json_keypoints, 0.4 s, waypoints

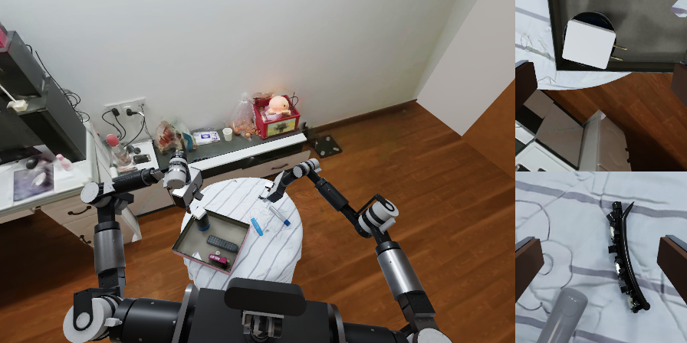R 638 10 78, 11 42 -90, 96 -27 0, 62. L 454 320 235, 0 0 -100, -97 25 0, 74. Camera -72 18 1165, 62 4 -78, 10 -99 3
{"right": {"points": [624.0, -40.8, 185.8, 598.0, 20.7, 78.0, 677.1, -1.2, 77.6]}, "left": {"points": [454.0, 319.9, 355.4, 408.7, 331.6, 235.4, 499.3, 308.5, 235.3]}}

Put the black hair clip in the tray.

{"right": {"points": [639.7, -59.2, 180.1, 613.1, 1.3, 71.8, 692.5, -20.5, 71.4]}, "left": {"points": [454.1, 319.8, 355.3, 408.5, 331.7, 235.3, 499.5, 308.5, 235.2]}}
